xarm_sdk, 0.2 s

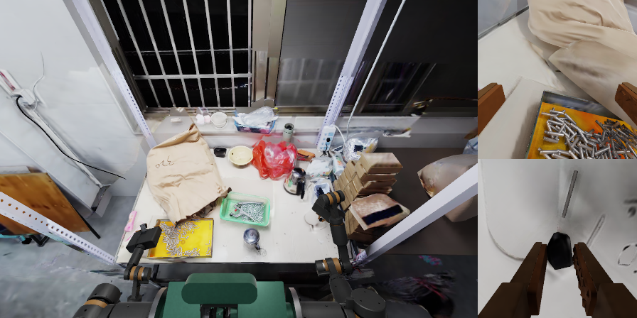R 464 -474 62, 7 1 -100, -69 -72 -5, 16. L 428 431 100, 93 1 -38, 12 -96 27, 72. Camera -41 -54 1179, 64 2 -76, 0 -100 -3
right.set_servo_cartesian([464.0, -474.4, 61.8, -176.9, -2.8, -44.2])
right.set_gripper_position(190)
left.set_servo_cartesian([428.0, 431.2, 100.3, 144.8, -62.5, 39.3])
left.set_gripper_position(848)

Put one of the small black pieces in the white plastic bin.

right.set_servo_cartesian([514.8, -502.2, 73.9, -173.5, -5.0, -55.0])
right.set_gripper_position(0)
left.set_servo_cartesian([428.9, 429.9, 102.3, 144.5, -62.6, 39.6])
